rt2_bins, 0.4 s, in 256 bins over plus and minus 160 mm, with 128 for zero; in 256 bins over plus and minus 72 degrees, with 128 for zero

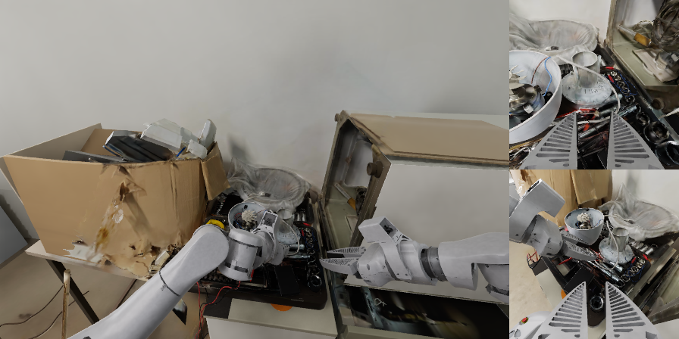R 434 -179 151, 55 50 -67, 67 -75 0, 30. L 547 -50 76, 65 -32 -69, -43 -90 1, 55. Base. Camera 45 31 644, 88 0 -47, 0 -100 1

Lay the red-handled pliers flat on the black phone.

0 128 128 128 128 128 128 192 154 116 110 127 125 126 139 128 128 128
